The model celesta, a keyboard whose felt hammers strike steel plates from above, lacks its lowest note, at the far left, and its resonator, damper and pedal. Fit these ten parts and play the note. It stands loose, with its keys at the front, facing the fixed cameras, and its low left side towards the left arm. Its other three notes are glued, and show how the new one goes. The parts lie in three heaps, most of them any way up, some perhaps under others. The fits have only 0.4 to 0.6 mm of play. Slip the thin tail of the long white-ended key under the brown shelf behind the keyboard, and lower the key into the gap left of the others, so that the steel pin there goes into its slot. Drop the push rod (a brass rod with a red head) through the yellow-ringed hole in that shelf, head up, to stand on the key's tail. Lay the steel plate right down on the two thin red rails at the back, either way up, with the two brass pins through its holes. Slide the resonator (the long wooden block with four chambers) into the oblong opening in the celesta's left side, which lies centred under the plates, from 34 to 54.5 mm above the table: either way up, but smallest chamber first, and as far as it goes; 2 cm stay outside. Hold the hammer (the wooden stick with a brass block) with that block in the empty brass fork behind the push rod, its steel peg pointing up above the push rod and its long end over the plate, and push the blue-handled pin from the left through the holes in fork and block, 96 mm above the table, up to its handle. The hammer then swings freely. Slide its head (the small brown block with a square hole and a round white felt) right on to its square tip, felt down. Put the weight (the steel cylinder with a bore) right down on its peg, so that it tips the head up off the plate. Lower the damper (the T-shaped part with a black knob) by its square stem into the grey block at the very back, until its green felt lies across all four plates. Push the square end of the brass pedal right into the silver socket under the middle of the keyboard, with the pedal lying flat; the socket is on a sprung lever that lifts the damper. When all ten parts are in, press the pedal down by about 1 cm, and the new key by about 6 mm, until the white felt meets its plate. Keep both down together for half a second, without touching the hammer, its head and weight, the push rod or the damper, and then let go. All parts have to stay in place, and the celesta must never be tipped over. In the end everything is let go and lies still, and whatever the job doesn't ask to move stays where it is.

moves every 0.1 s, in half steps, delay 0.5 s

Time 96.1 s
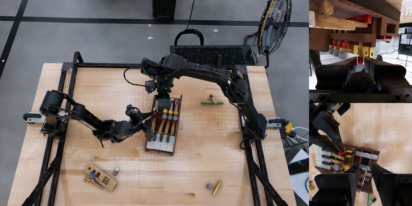C566 R510732360486598490494509599023 L505736344578519559439503579010

L496502499
L500502500
hold
L502504501
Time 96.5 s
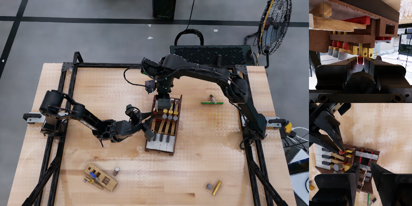C566 R510732360486598490494509599023 L505737344579519559440503580010

L502508501
L502506501
hold
hold
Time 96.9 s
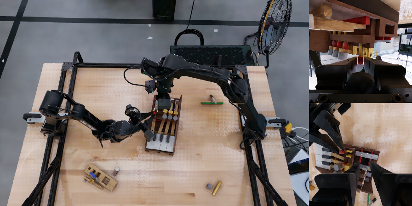C566 R510732360486598490494509599023 L505737343579519559440503580010

hold
hold
L500502500
L500506500
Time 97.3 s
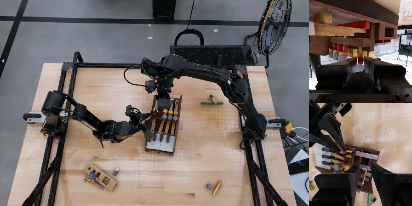C566 R510732360486598490494509599023 L505738343578520559440503580010

L501508498
L500508500
L500506500
L500508500
L500506500
L500504500
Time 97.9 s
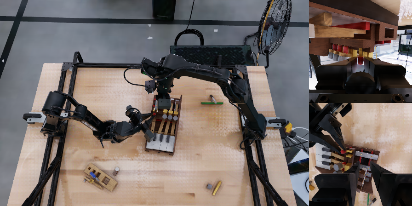C566 R510732360486598490494509599023 L505739343578519559439503579010

L500506500
L500504500
L500504500
L500504500
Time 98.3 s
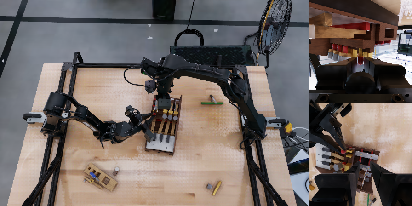C566 R510732360486598490494509599023 L505739344578518560439504579010

L500506500
L500504500
hold
L501504498
L500504500
hold
L500502500500500500514
L501502498500502500508
L500504500502500501506
hold
L500496500
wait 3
